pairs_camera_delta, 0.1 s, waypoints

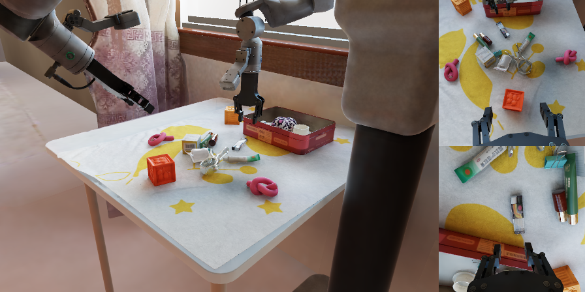R 85 -82 949, -1 92 39, -88 -19 43, 37. L -171 -89 674, 53 46 71, 66 29 -69, 72. Camera 384, 0 -92 -40

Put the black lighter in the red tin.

R: position x=-9 y=+5 z=-2 rotation rx=+0.6 ry=-1.3 rz=-0.8 grip=+1 | L: position x=+0 y=+0 z=+0 rotation rx=+0.0 ry=+0.0 rz=+0.0
